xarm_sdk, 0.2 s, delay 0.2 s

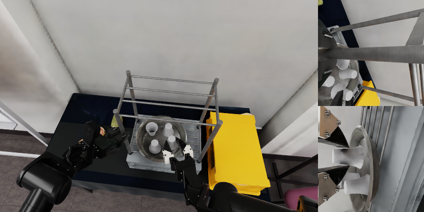R 527 -17 225, 81 30 -50, -35 94 0, 43. L 493 192 349, 74 -47 -47, -53 -85 0, 18. Camera 152 3 1051, 57 7 -82, 12 -99 0
right.set_servo_cartesian([526.8, -17.0, 224.8, 179.9, 59.7, -159.9])
right.set_gripper_position(446)
left.set_servo_cartesian([493.0, 192.0, 348.9, 179.9, -61.8, -32.2])
left.set_gripper_position(185)

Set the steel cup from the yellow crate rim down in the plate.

right.set_servo_cartesian([527.2, -13.7, 212.7, 179.7, 59.6, -159.7])
right.set_gripper_position(0)
left.set_servo_cartesian([492.8, 191.9, 348.9, 179.8, -61.8, -32.3])
left.set_gripper_position(0)
